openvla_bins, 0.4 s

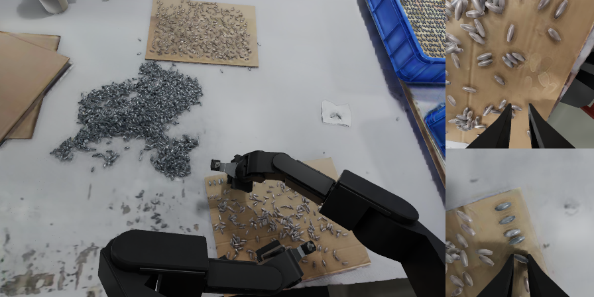R 24 100 835, -42 32 85, 12 -91 40, 15. L 130 316 716, -1 38 93, 44 83 -34, 20. Camera 820, 10 -40 -91

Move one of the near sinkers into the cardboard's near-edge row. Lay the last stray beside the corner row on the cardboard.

128 127 127 128 129 130 77 142 114 131 131 135 136 54
